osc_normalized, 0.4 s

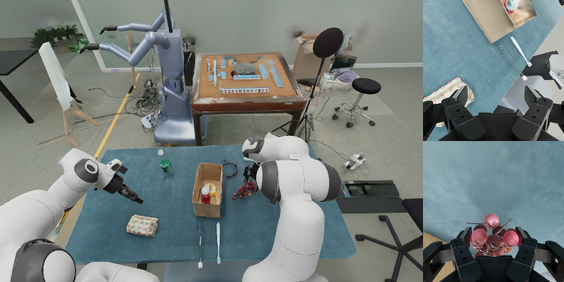R 518 -229 65, -31 31 -90, -70 -72 -1, 62. L 332 298 258, -8 -59 -80, -59 -62 52, 80. Camera -117 -55 1086, 69 4 -72, 2 -100 -3

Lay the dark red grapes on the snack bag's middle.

[-0.044, 0.055, 0.274, 0.000, 0.004, -0.090, 0.49, 0.031, -0.184, 0.116, 0.055, -0.113, -0.177, -0.87]
